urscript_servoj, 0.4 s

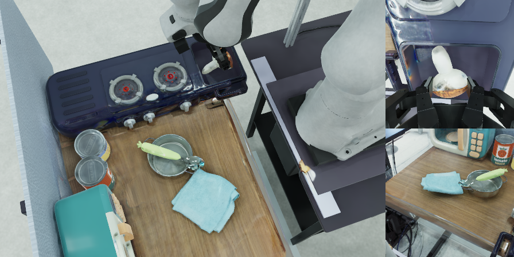R joints -70 4 20 -161 -22 148 -75, 179 -236 53, -30 9 -95, 0 -100 -9, 49. Camera 411 267 847, -12 -39 -91, -95 30 0
servoj([-1.2286, 0.0725, 0.3571, -2.8096, -0.3881, 2.5746, -1.3114])
rq_move(109)

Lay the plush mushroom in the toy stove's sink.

servoj([-1.2205, 0.0647, 0.3560, -2.8106, -0.3845, 2.5701, -1.3127])
rq_move(228)
